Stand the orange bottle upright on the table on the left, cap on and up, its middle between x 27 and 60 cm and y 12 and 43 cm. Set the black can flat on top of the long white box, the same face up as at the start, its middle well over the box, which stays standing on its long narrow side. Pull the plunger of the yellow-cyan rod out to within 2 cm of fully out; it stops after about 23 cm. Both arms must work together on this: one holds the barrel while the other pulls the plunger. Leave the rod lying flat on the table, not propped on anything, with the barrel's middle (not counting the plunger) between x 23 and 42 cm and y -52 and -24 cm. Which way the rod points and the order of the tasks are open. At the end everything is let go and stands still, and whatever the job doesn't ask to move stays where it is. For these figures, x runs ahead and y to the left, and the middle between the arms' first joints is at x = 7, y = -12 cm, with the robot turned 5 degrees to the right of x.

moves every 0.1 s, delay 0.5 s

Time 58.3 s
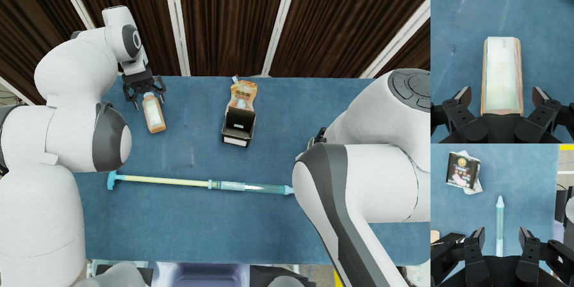C568 R560643290502600500492500400048e555557172 L441705372514588454404500471085e436596294

L503509490
L503507491
L503505492
L502502493
L502501494501500500460
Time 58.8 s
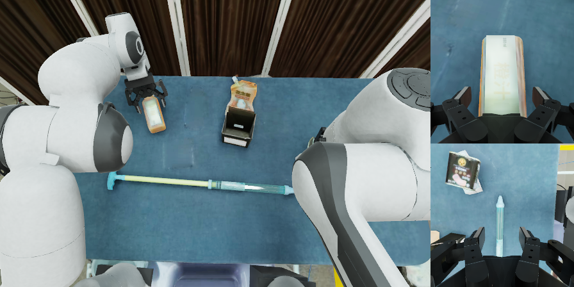C568 R560643290502600500492500400048e555557172 L442709370514588454404500471085e437596294

L502500495501500500460
L502500495502500500460
L501500495501500500460
L501499495501499500460
L501500495500499500460
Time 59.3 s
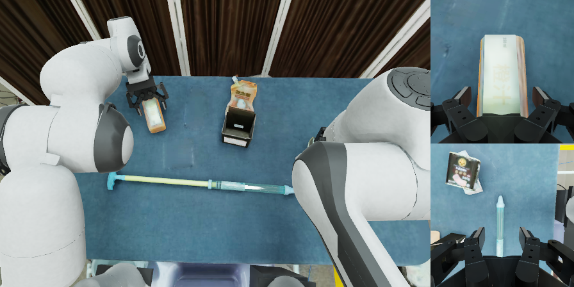C568 R560643290502600500492500400048e555557172 L442711369513588454404500471084e437596294

L501500495500499500460
L501500497500499500460
hold
hold
hold
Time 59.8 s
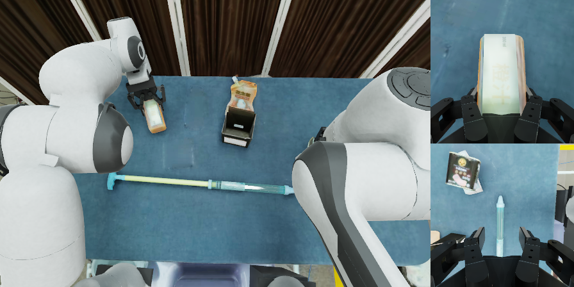C568 R560643290502600500492500400048e555557172 L442711368513588455404500472053e438595293

hold
hold
hold
hold
hold
